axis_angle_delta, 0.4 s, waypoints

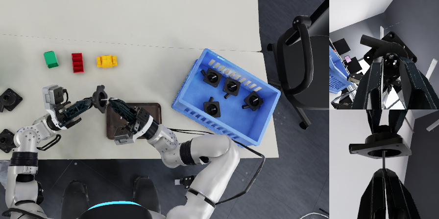R 298 -2 200, 57 76 30, -72 30 62, 2. L 306 54 184, 32 -78 54, -44 38 81, 17. Camera 141 3 860, 20 -19 -96, -6 -98 18

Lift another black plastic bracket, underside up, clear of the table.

right position: -0.1 0.9 0.1; rotation: -0.44 0.49 -0.76 1.2; gripper: 0.0
left position: -0.1 0.0 0.2; rotation: -0.71 -0.45 -0.55 0.6; gripper: 0.0
